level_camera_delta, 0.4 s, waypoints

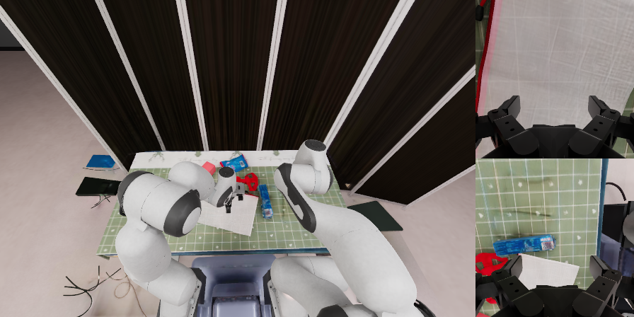R 256 783 418, -3 100 -2, -1 -2 -100, 85. L -36 1021 478, 1 100 0, 4 -1 -100, 85. Camera 1080, 1 78 63, 100 -2 0

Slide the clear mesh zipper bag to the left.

L500505502500500501500
